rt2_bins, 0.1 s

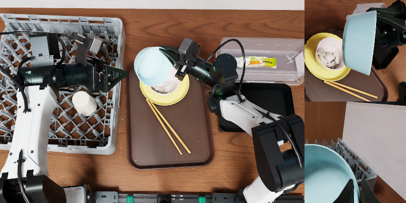R 427 10 247, 50 87 4, 85 -50 17, 7. L 354 150 263, 36 -79 -49, -54 -61 58, 90. Camera 44 39 902, 32 1 -95, 1 -100 0

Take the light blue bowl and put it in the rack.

0 128 128 128 128 127 128 255 128 128 128 128 128 128 0
